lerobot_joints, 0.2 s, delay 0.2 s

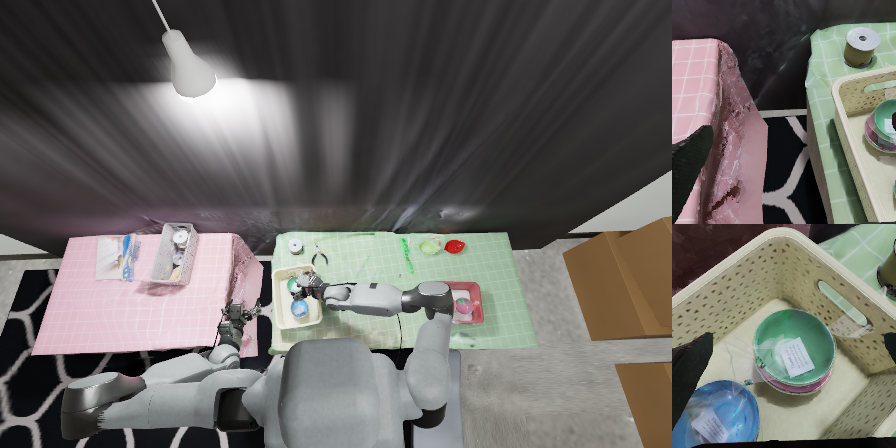R joints -13 67 -69 90 67 -21 22, 412 159 155, 37 56 -74, 83 -56 -1, 99. L joints 72 1 29 -126 -70 -26 -39, 327 349 268, 77 0 -64, 0 -100 1, 100. Camera 64 -20 1560, 41 0 -91, -3 -100 -1
{"right_j1.pos": -13.4, "right_j2.pos": 66.7, "right_j3.pos": -68.9, "right_j4.pos": 89.7, "right_j5.pos": 66.5, "right_j6.pos": -20.8, "right_j7.pos": 22.1, "right_grip.pos": 99, "left_j1.pos": 72.2, "left_j2.pos": 0.6, "left_j3.pos": 29.1, "left_j4.pos": -126.5, "left_j5.pos": -69.6, "left_j6.pos": -25.9, "left_j7.pos": -39.3, "left_grip.pos": 99}

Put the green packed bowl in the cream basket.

{"done": true}
